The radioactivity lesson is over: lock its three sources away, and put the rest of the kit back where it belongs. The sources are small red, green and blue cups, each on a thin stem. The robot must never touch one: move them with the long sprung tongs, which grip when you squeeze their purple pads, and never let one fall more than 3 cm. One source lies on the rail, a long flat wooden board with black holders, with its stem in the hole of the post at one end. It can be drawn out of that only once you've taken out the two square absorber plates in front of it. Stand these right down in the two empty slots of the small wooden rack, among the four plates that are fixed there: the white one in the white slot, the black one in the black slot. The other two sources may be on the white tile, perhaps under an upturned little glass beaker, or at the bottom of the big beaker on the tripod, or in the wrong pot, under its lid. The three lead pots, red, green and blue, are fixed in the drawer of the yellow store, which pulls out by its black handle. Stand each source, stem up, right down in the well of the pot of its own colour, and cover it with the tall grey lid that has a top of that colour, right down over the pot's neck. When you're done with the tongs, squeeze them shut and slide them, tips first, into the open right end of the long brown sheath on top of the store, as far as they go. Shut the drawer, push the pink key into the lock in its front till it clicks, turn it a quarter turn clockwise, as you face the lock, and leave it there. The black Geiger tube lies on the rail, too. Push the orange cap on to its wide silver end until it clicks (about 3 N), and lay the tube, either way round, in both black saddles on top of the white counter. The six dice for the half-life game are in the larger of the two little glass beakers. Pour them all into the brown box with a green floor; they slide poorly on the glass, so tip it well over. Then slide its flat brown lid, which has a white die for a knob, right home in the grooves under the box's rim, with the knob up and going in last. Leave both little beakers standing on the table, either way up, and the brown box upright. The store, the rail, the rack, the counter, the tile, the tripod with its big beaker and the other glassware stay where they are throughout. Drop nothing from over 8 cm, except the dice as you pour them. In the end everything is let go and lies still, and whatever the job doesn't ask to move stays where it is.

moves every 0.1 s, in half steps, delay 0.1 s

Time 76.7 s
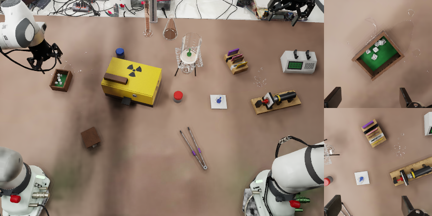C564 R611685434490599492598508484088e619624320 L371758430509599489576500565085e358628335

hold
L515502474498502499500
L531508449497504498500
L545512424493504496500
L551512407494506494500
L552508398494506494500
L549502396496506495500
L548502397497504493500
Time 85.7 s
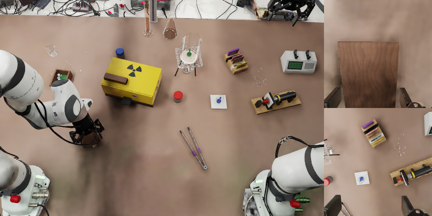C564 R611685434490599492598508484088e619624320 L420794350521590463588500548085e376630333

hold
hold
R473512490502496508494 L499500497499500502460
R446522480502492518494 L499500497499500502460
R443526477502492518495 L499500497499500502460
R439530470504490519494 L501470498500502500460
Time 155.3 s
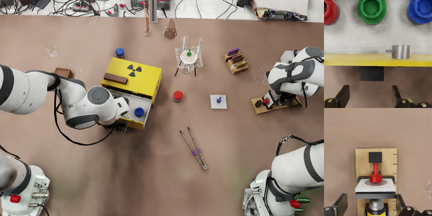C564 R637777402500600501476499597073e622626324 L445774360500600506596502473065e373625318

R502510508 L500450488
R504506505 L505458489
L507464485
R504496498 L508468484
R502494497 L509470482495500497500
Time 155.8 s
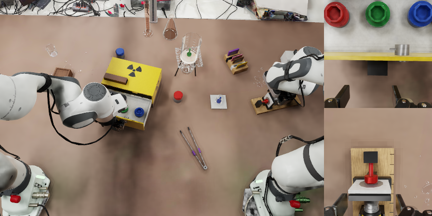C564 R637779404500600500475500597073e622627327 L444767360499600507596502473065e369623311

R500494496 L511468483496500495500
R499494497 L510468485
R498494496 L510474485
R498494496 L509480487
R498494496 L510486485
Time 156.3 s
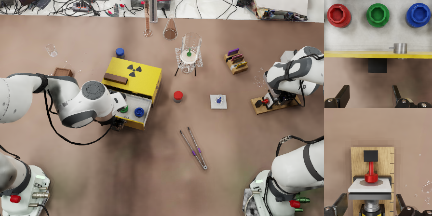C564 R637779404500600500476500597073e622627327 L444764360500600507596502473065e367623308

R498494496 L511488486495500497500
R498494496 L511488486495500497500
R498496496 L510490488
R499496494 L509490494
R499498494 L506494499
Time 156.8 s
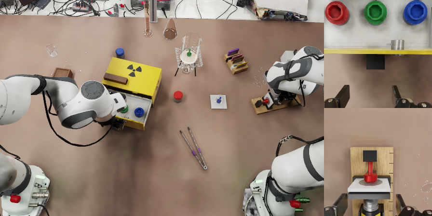C564 R637778405500600501475499597073e622627327 L444763358501600506596501473065e366623307

R500500493 L503498502
R499500494 L502500501
R500500496
hold
hold
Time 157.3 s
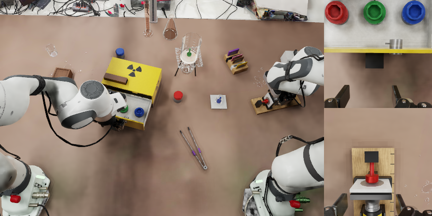C564 R637778404500600500476500597073e622626326 L445762358501600506596500473065e365623306

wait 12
R500500500500500500460 L484488518490490493500
R500500500500500500460 L465474535481482485500
R500486500500500500460 L449460553475474479500
R500472500500500500460 L436446561475472476500
R502444501500500500460 L439442553481472478500
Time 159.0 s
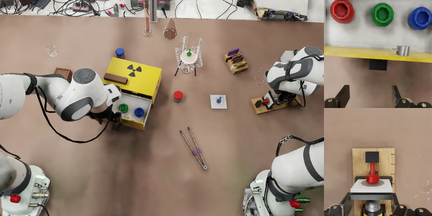C564 R637778404500600500475500597060e622626325 L441760363508600494598491483065e363623306

R500418500500502500460 L446444543483474479500
R500402500 L453448532486476481500
R490406520503516499490 L449448534483476479500
R479418539503528499490 L445446541482472476500
R470452561501540498490 L437444550480470473500
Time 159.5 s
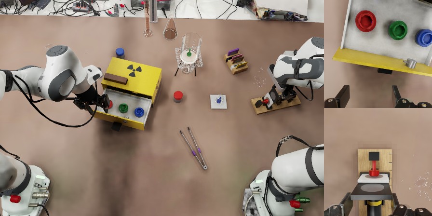C564 R637764404499600500477500597060e623623315 L432752372523596483597476501065e357622304

R459480578498548499490 L435442553481468471500
R452502588498552499490 L435442553480468468500
R450518596498554499490 L437442552482466469500
R447528599497554501490 L439444551483466467500
R445530603496556502490 L439444551483466467500
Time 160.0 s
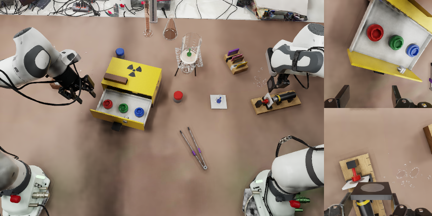C564 R631757415501600502505498600060e622624316 L421742383546586477588460524065e351622303

R444530604496556502490 L440444549484468466500
R443528606496556502490 L439446551486468467500
R441528605498556503490 L440446552487468465500
R440528604497556505490 L440450552486466467500
R441530602497556505490 L457468537489476476500
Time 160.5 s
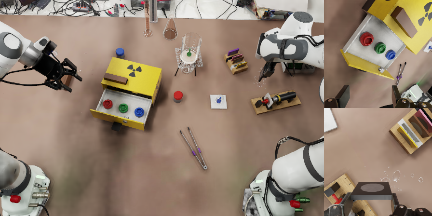C564 R624758430502600502537498593060e618627328 L410731393569570482569444545065e347623304

R441530602497556505490 L474488519493486488500
R440530604498558503490 L491502506495494497500
R438532603498558503490 L500510500
R436532602498556503490 L501510498
R438534603498556503490 L499512497
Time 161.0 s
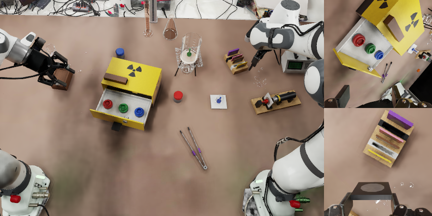C564 R616758445502600501566498575060e615632339 L406727397576564485561440552065e346623304

R453532579498540503490 L498512499
R457532574498538503490 L498510499
R461532568498536503490 L500506500
R460530565500536504490
R466530552500528504490
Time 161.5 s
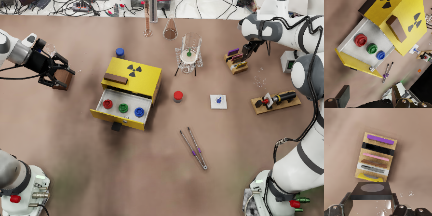C564 R609758457502600501582498557060e611638348 L406729396575564485561441553065e346623305

R468532546498524503490
R470532543498522503490
R471530541498522503490
R472530539498520503490
R472530536498518503490
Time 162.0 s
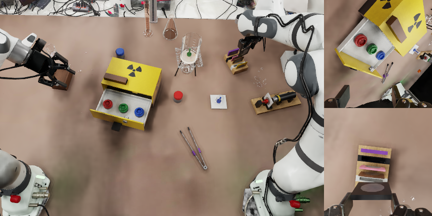C564 R606759462502600501589498546060e609642352 L406729397575564485561441553065e347623305

R473530535498518503490
R473532535498518503490
R474532533498516503490
R475532527500512504490
R479532522500508504490
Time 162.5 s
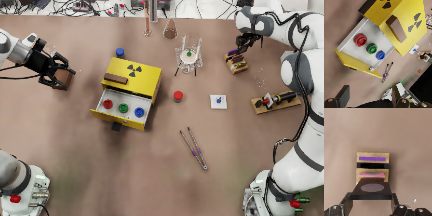C564 R605759466501600501592498539060e608644354 L406729397575564484561441553065e347623305

R482532517498506503490
R483530515499506502490
R481530514499506502490
R481530514499506502490
R484528514
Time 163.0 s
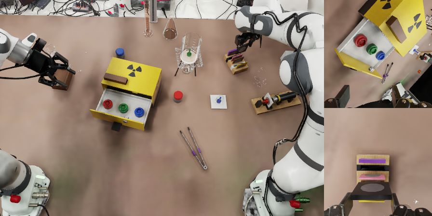C564 R604760467501600500593499538060e608645356 L406729397575564485561441553065e347623305

R490520512
R496510509
R501500506
R502494501
R502492497
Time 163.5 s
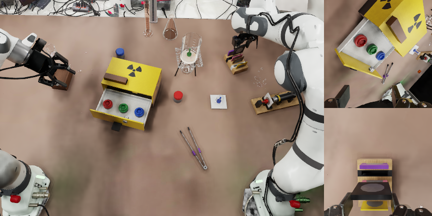C564 R602763469501600500593499536060e606648358 L406729397575564485561441553065e347623305

R500494496
R500496493
R500496493
R500496493
R500496493
R500496493
R500498493
R500500493
R500500493
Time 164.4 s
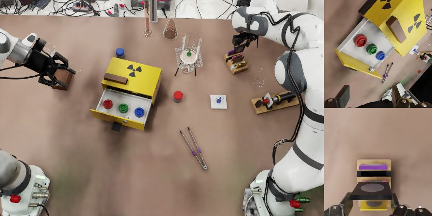C564 R602763469501600500593499536060e606648358 L406729397575564485561441553065e347623305

R499500494
hold
hold
hold
R498502503
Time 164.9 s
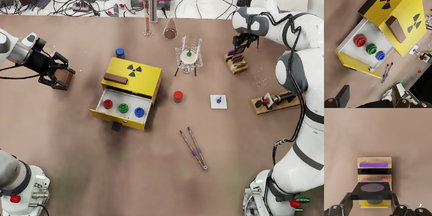C564 R602762468501600500593500536060e606647357 L406729397575564485561441553065e347623305

R498502503
hold
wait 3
R501502513493500515490
R501500524487500527490
R503518528486498529490
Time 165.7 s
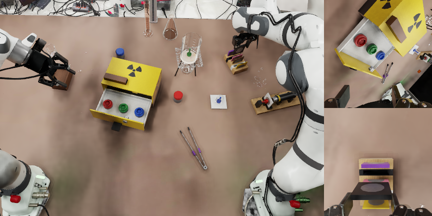C564 R601762468498600499594502535060e607648358 L406729397575564485561441553065e346623305

R509532534489498524490
R504540531493498515490
R494546524495498508490
R488542518495496504490
R489536517495496504490
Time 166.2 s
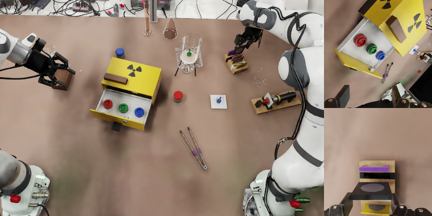C564 R603766470487599495593514534060e611652362 L406729397575564485561441553065e346623305

R494530517
R496524517
R499522516
R499524516
R499526516
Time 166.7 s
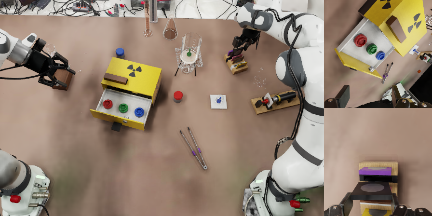C564 R602770470487599493593515535060e611654364 L406729397575564485561441553065e346623305

R499522516
R499518516
R498512518
R498510518
R498508518
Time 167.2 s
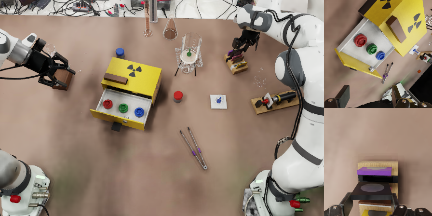C564 R602772470487599493593515535060e611655365 L406729397575564485561441553065e346623305

R498510518
R500510514
R501508510
R501504506
hold
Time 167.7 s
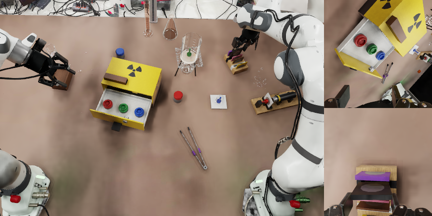C564 R602774472485599493592516535060e611657367 L406729397575564485561441553065e346623305

R498496496
R499496494
R499498494
R499498494
R500498496
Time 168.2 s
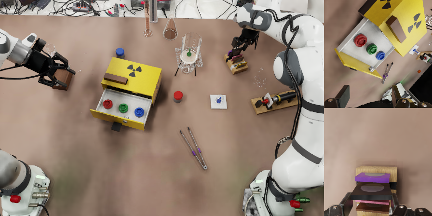C564 R602774472485599493592517536060e611658367 L406729397575564485561441553065e346623305

R499498497
R499498497
R499498497
hold
hold
hold
hold
hold
hold
hold
hold
R499498497
R502500497
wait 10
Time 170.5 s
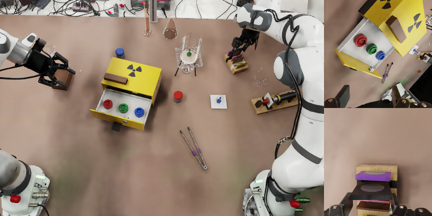C564 R602774472485599492592517535060e611658367 L406729397575564485561441553065e347623305

hold
R501504503
R501508503
R500510504
R501512506
R500512507
R500510507
R499510509
R499510509
R499510509
R499510509
R500510507
R498508506
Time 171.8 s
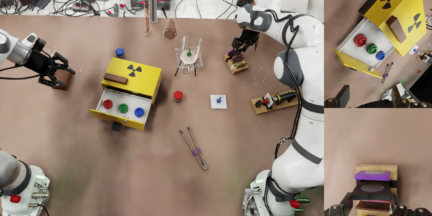C564 R602775472485599492592517535060e611658367 L406729397575564485561441553065e347623305

R498504506
R498502506
R497498505
R497498505
R497498505
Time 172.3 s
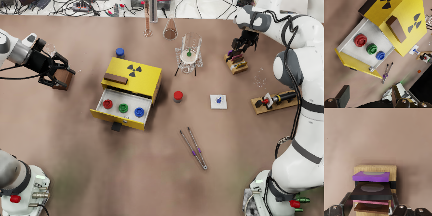C564 R602776472485599493592516535060e611658367 L406729397575564485561441553065e347623305

R498498503
hold
hold
hold
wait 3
R503500499
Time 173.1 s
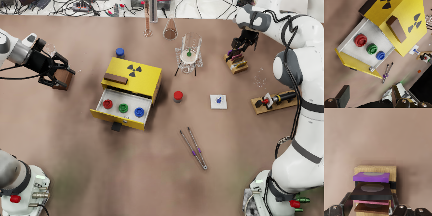C564 R602775472485599493592516536060e611659367 L406729397575564485561441553065e347623305

R507500500
R510502499
R512502500
R512502500
R512502500
R512500500
R512500500
R510500499
R507500497
R507500497
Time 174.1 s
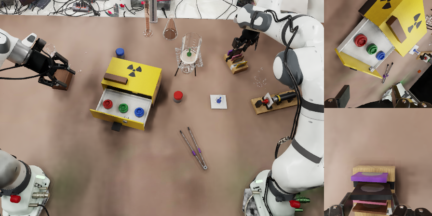C564 R603775473485599493592517536060e612659368 L406729397575564485561441553065e347623305

R507500497
R507500497
R505500496
R505500496
R502500497
R502500497
R502500497
R502500497
R502500497
R502500497
R502500497
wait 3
R499504497503500495490
R496508495504500491490
R496510495505500489490
R493510496506502487490
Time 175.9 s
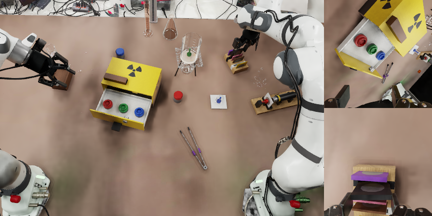C564 R603776473486599493592516536060e612659368 L406729397575564485561441553065e347623305

R492508495507504485490
R493508493507504485490
R491510492508502484490
R491510492507502485490
R491508492507504485490
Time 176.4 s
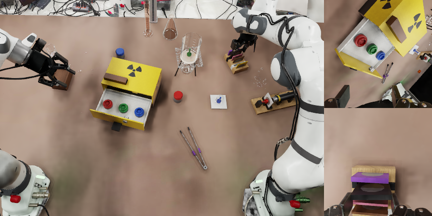C564 R603777473492600495592509537060e609658367 L406729397575564485561441553065e347623305

R490504493507504485490
R492498495505504489490
R492496495505504492490
R494494494503504495490
R494494494503504495490
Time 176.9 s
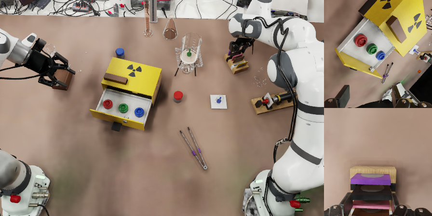C564 R602779472497600497593503538060e606658366 L406729397575564485561441553065e347623305

R494492494502504497490
R494492494502504497490
R494492494
R493492496
R495494497
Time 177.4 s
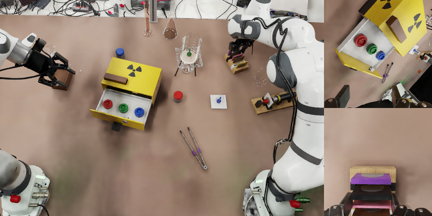C564 R602779472499600498593502536060e606658366 L406729397575564485561441553065e347623305

R497496498
hold
hold
hold
hold
R498500499500500500514
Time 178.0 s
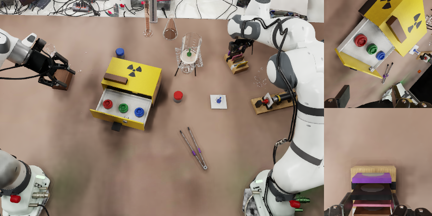C564 R602778472499600498593501536060e605657365 L406729397575564485561441553065e347623305

R498500499500500500514
R497500501500500500514
R497500501500500500509
R499500502
hold
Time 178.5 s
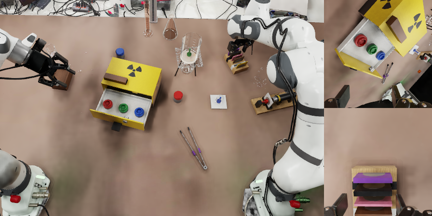C564 R601778471499600498593501536073e605656365 L406729397575564485561441553065e347623305

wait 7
R508466491500494500500
R512430482500488500500
R528432454500472500500
R540446428499458502500
R549470406499448502500
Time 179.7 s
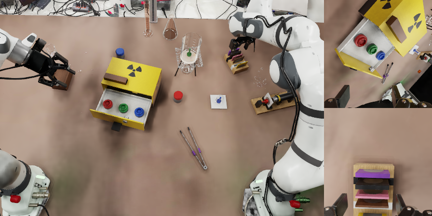C564 R603771470500600499591500542073e606653362 L406729397575564485561441553065e347623305

R553488396499444502500
R548496397501444503500
R544496400502442504500
R541492403503442502500
R543490404503442502500
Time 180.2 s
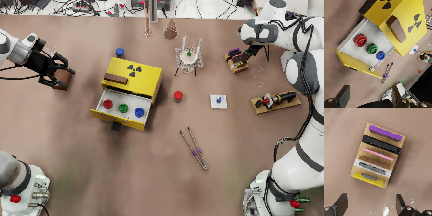C564 R613769454501600497572501569073e612641352 L406729397575564485561441553065e347623305

R543488404503442502500
R544488407503442502500
R544488407505442503500
R544488410505442503500
R544486410505442503500
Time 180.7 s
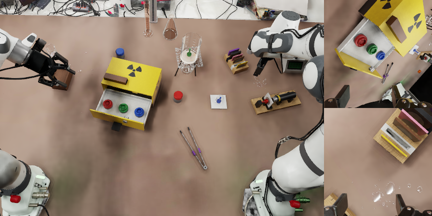C564 R622769437501600498544502590073e617633341 L406729397575564485561441553065e347623305

R546486411503442502500
R546484411504442500500
R545484412506442502500
R529486440506458502500
R527486444506462502500
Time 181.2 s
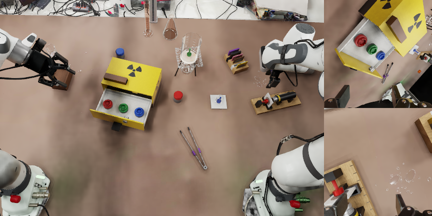C564 R631768420500600498512502599073e620628330 L406729397575564485561441553065e347623305

R526486453504464500500
R528488454504464500500
R523490468504474500500
R522488474504476500500
R521488478504478500500
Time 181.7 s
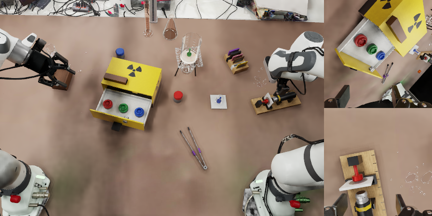C564 R635768411500600498492502600073e622625323 L406729397575564485561441553065e346623305

R520488480504480500500
R521488483507482500500
R519488486507484500500
R518488488506484499500
R518488488504484500500
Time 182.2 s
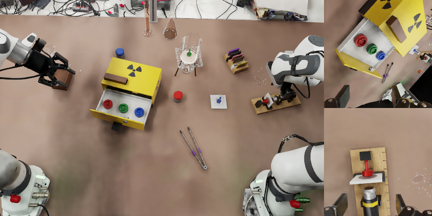C564 R637768406500600498483502598073e622624319 L406729397575564485561441553065e346623305

R517488489504484500500
R516488494504488500500
R513488499504492500500
R511490502504494500500
R508490505504496500500
